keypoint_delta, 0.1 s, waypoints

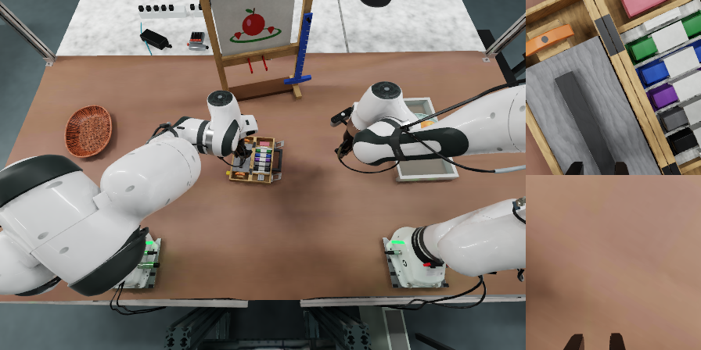R 307 812 403, 1 100 0, 82 0 57, 19. L -107 851 414, 6 100 -1, 86 -5 -50, 23. Camera 928, -1 93 36, 100 1 0

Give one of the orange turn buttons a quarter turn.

R501500500502499502494499497 L499489485493499491512500501
